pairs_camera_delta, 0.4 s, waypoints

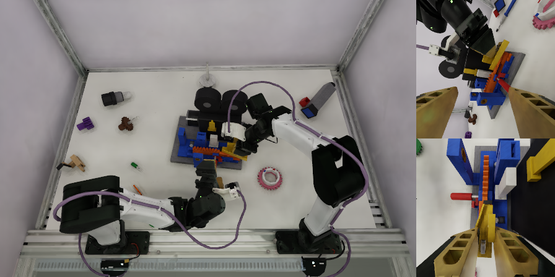R 96 31 988, -49 40 77, 10 -86 51, 20. L 23 104 906, 30 -67 68, 26 74 62, 80. Camera 966, -2 -49 -87

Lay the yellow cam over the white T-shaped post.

R: position x=+28 y=-28 z=-32 rotation rx=+1.4 ry=+1.9 rz=+1.6 grip=+11 | L: position x=+0 y=+0 z=+0 rotation rx=+0.0 ry=+0.0 rz=+0.1 grip=+1
